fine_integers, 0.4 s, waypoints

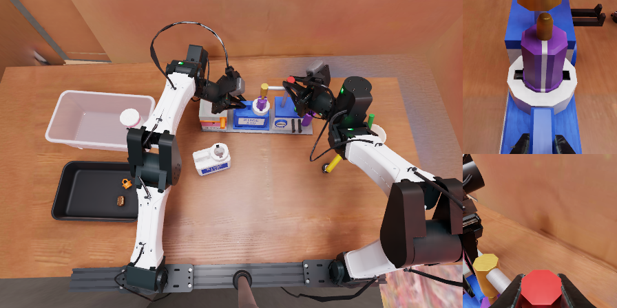R 488 -126 223, 74 65 -18, 66 -75 0, 20. L 494 -1 117, -6 -85 -53, -100 7 -1, 14. Camera 68 36 801, 35 0 -94, -3 -100 -1
48834,-12646,22283,-19843,-7426,-16535,1989,49364,-109,11654,15400,-16603,8612,1390

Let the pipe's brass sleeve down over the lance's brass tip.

49036,-12577,22470,-19728,-7444,-16618,1460,49933,-117,10775,15191,-16413,8774,44
